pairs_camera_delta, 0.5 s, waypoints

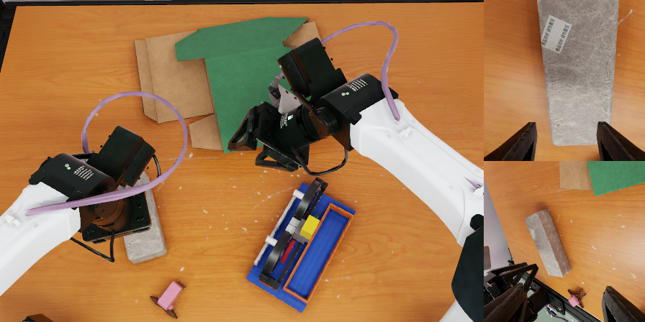R 9 -14 762, -66 30 69, 74 41 53, 56. L -195 104 792, -2 29 96, 97 -24 9, 44. Camera 850, -2 -40 -92

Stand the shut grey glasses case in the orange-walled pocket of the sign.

R: position x=+0 y=+0 z=+0 rotation rx=-0.1 ry=+0.0 rz=+0.0 grip=+1 | L: position x=+12 y=+36 z=-7 rotation rx=+18.5 ry=-6.6 rz=-1.1 grip=+39
